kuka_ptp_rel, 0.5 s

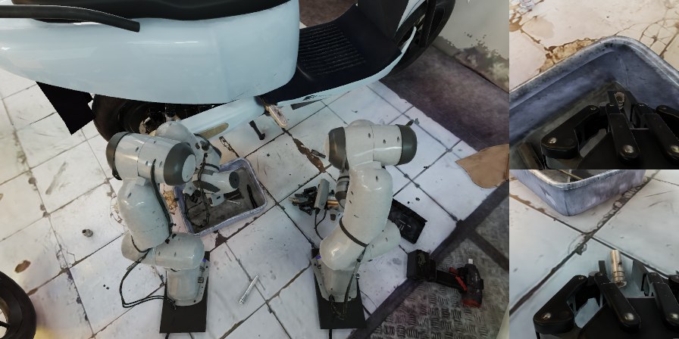R joints 18 22 -25 -166 105 112 -5, 283 -176 16, 29 80 -53, 94 -34 0, 41. L joints -10 15 -9 -156 79 131 10, 338 330 24, 19 69 -70, 97 -26 1, 17. Camera -188 14 1208, 47 0 -88, -2 -100 -1

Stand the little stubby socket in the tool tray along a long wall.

R: PTP_REL {A1 -0.22, A2 -0.01, A3 0.12, A4 -0.07, A5 0.05, A6 -0.18, A7 -0.22}
R: GRIP(0.3)
L: PTP_REL {A1 0.13, A2 -0.23, A3 0.07, A4 -0.15, A5 0.20, A6 0.34, A7 0.08}
L: GRIP(30.5)
